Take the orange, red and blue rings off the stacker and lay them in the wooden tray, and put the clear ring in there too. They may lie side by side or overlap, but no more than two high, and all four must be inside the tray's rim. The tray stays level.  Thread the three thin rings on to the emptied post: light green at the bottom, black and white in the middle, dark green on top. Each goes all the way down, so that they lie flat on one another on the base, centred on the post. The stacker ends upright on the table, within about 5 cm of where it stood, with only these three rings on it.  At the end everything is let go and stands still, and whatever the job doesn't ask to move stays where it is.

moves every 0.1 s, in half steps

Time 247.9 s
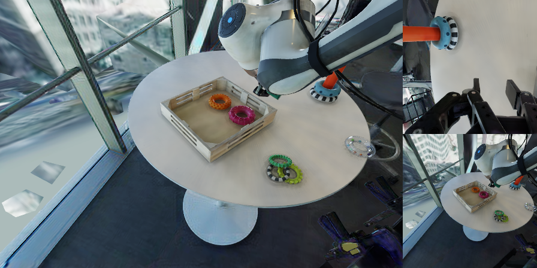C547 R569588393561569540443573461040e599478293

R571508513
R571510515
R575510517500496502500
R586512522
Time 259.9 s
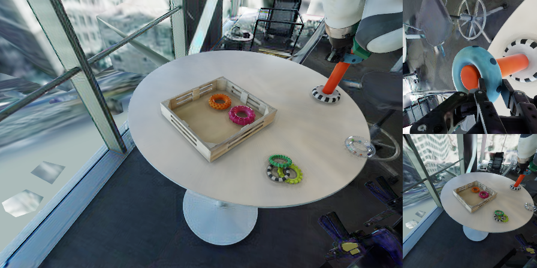C547 R624568413559569541444572460026e623461292

R495404510
R493438509
R492468507
R492480505
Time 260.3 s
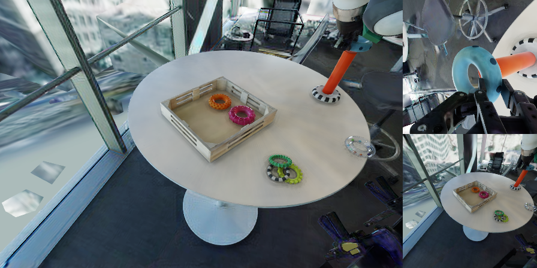C547 R624560413559570541443572459026e625459288

R492482507
R492482507
R492482507
R492486507
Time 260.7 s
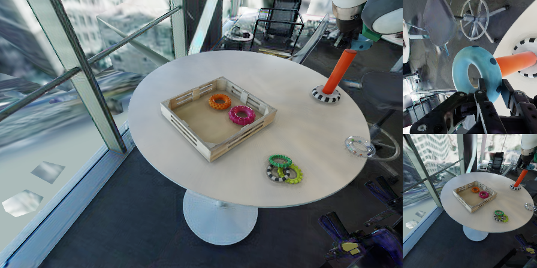C547 R623559413560569541444572460026e625459288

R494492504
R498498504
hold
R502502502
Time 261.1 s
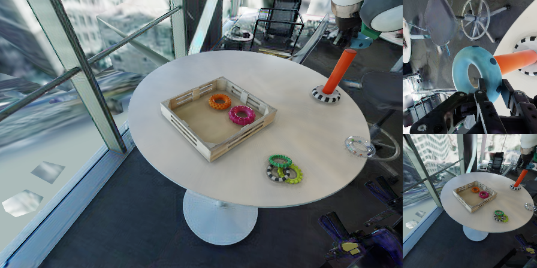C547 R623558414560568541444573460026e625459288

R502504502
R502504504
R502502504
hold
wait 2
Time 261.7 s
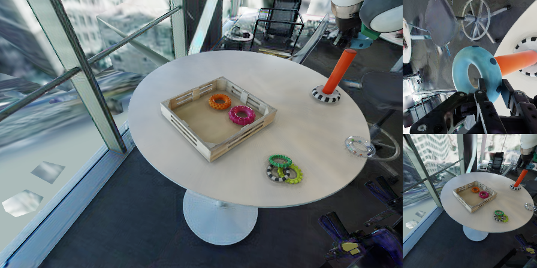C547 R623558414561568541444573461026e624459288

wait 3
R477502490500496502490
R454502479498492504490
R432502469496486506490
R417502458495482508490
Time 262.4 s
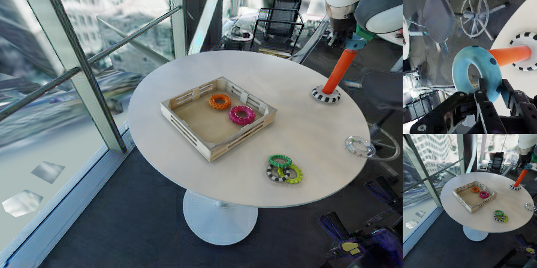C547 R616558413558569543445572458026e623459288

R410500452493480511490
R439496458495484508490
R443494454495484508490
R441494452493482509490
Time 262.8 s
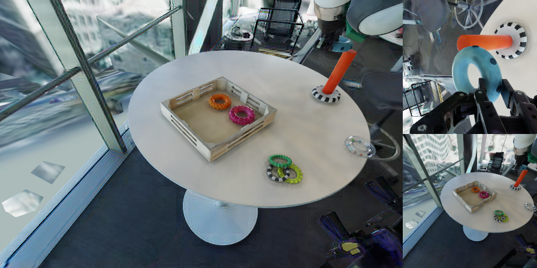C547 R605559409553572545447570452026e622458286

R428494445493480511490
R443494452493484509490
R438494450493484509490
R434494448493482509490
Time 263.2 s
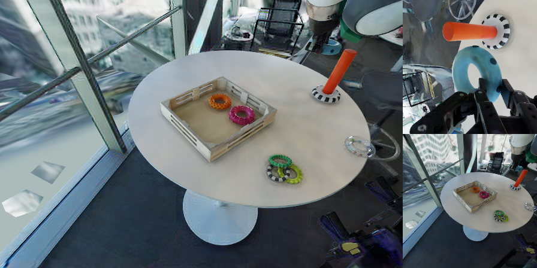C547 R594559404547575547448566446026e621457283

R426494445493480511490
R443494454495484508490
R443496452493484509490
R439500452493482509490
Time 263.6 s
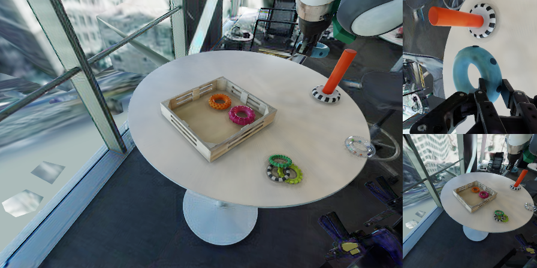C547 R583559399541578547451563440026e621457282

R428504447491480509490
R445502456492484507490
R443506454492484507490
R439512454493482509490
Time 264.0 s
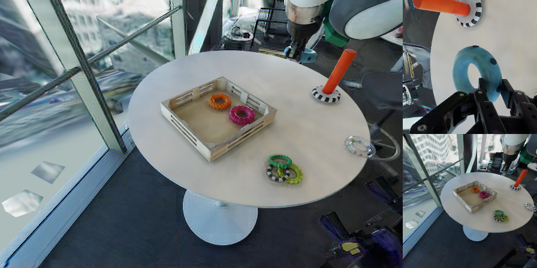C547 R572561394536581547454559434026e619457281

R429518453493480509490
R445516462494484506490
R443524462492484507490
R439532462492482507490
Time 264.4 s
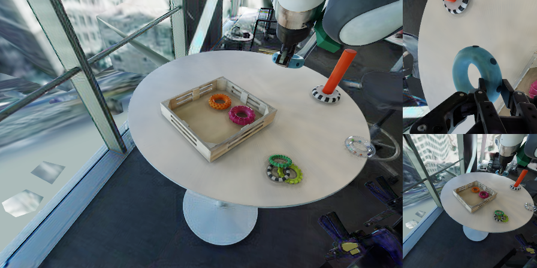C547 R563563388530583547458556429026e618457280

R429540461490480507490
R446534468492484505490
R442536468492484505490
R436536470492482505490
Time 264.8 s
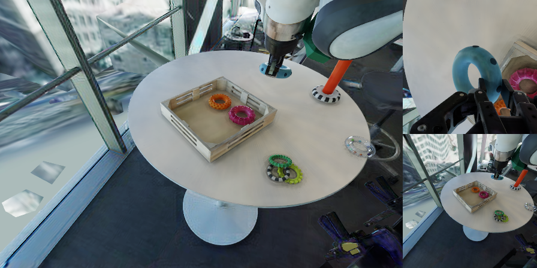C547 R554569383524585546463552423026e615459281

R426540469492480507490
R440530476494484504490
R436532476492484505490
R430534475492484505490
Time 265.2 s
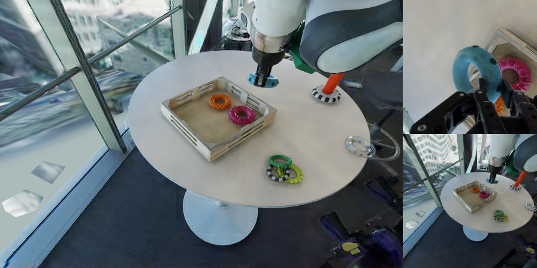C547 R545574378519587544468548418026e612461282

R420538471490482507490
R436530478492486505490
R434534476492484505490
R430536477492482505490
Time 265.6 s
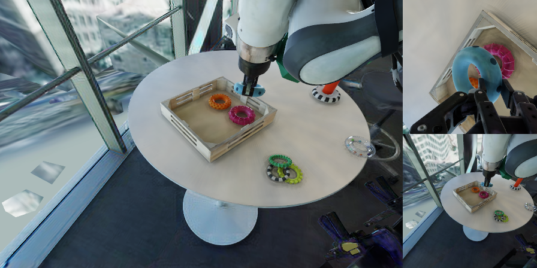C547 R535580374515590542474544414026e609464284

R422540471492482505490
R436532478492486505490
R432532477492484505490
R428534475492484505490
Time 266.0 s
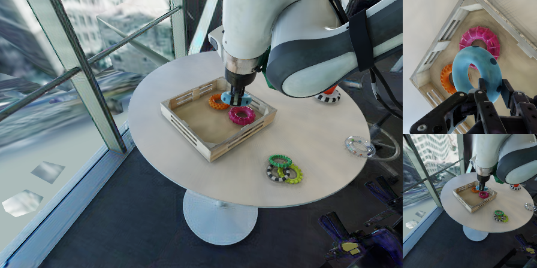C547 R526585370511591539480541411026e605468286

R420538471490482505490
R434530478492486505490
R434538478492486505490
R433546481492484505490
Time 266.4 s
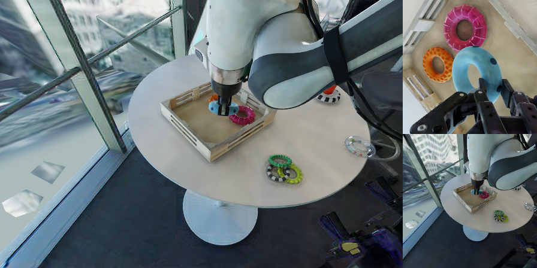C547 R517591365507593536487537408026e600473288

R439544482494486504490
R455548489496490504490
R470550494496494504490
R482548499
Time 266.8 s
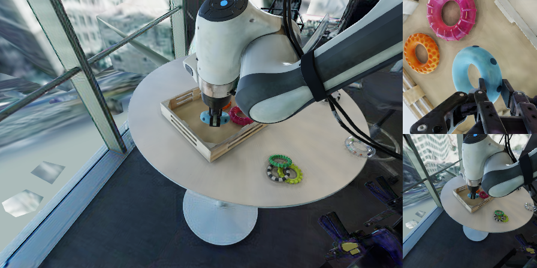C547 R511599363505594534491534407026e597478290

R486546503
R490528505500498504515
R491512509502498504515
R494486500502498502515
